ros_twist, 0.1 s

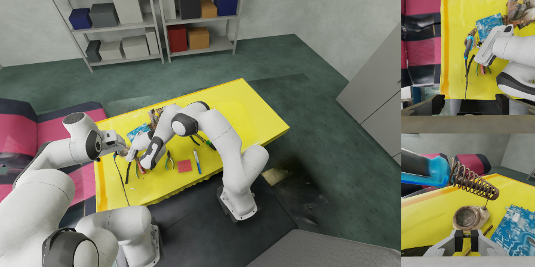R 512 223 61, 38 61 -69, 85 -53 0, 10. L 331 282 314, 1 1 -100, 1 -100 -1, 76. Camera -220 34 1056, 54 -23 -81, -40 -92 0

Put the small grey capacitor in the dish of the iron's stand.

right_twist: {linear: {x: 0.050, y: 0.078, z: -0.046}, angular: {x: 0.12, y: -0.11, z: -0.01}}
right_gripper: {position: 0.000}
left_twist: {linear: {x: 0.000, y: 0.000, z: 0.000}, angular: {x: 0.00, y: 0.00, z: 0.00}}
left_gripper: {position: 0.078}
